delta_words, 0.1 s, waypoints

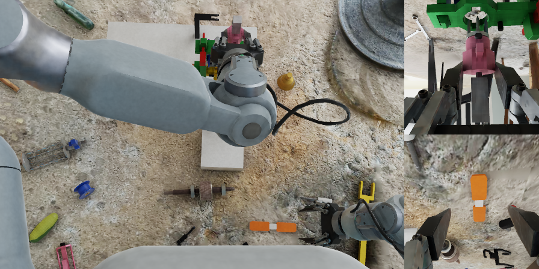R 244 1134 75, -48 87 2, -4 1 -100, 63. L 64 806 422, 3 64 77, -100 0 4, 32. Camera 1201, 0 97 26, 100 0 0

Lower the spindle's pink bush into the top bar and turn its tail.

R right 0 tipaway 1 ccw 1 open 1 L right 1 down 12 near 2 tipnear 1 tipright 1 close 32
